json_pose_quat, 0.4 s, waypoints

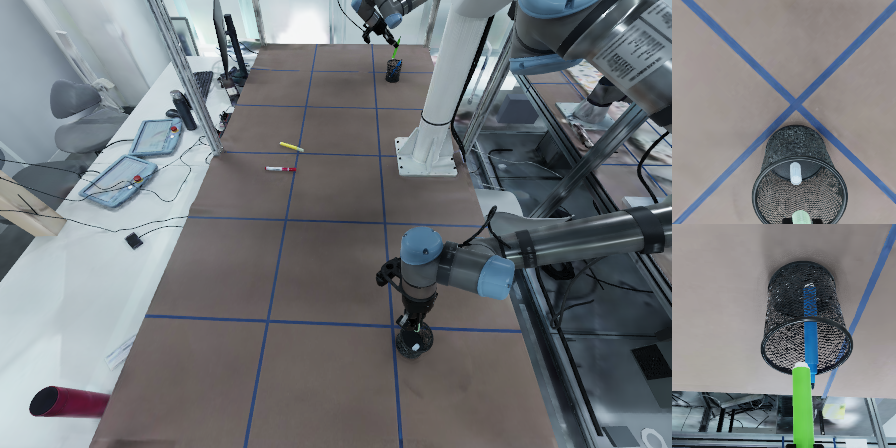R 98 -706 201, -75 -5 -66, 6 -100 0, 14. L 180 832 167, -16 20 -97, -72 -69 -2, 14. Camera 380 1054 923, 2 -58 -82, -100 -3 0
{"right": {"position": [0.098, -0.706, 0.201], "rotation": [0.012, 0.911, 0.030, -0.411], "gripper": 0.014}, "left": {"position": [0.180, 0.832, 0.167], "rotation": [0.060, -0.913, 0.388, 0.115], "gripper": 0.014}}

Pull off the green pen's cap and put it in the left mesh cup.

{"right": {"position": [0.091, -0.706, 0.163], "rotation": [0.012, 0.928, 0.030, -0.372], "gripper": 0.000}, "left": {"position": [0.174, 0.837, 0.132], "rotation": [0.056, -0.916, 0.390, 0.068], "gripper": 0.000}}
